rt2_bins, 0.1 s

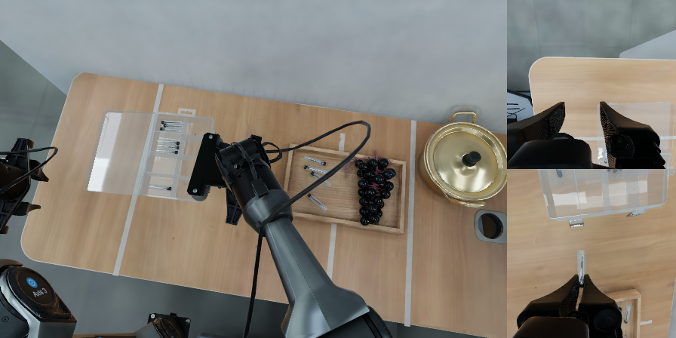R 313 58 84, 8 5 -100, 99 -10 8, 8. L 224 446 106, 3 3 -100, 100 6 3, 49. Camera 165 8 750, 27 5 -96, 18 -98 0

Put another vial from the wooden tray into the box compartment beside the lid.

0 127 137 128 129 127 130 252 128 128 128 128 128 128 126
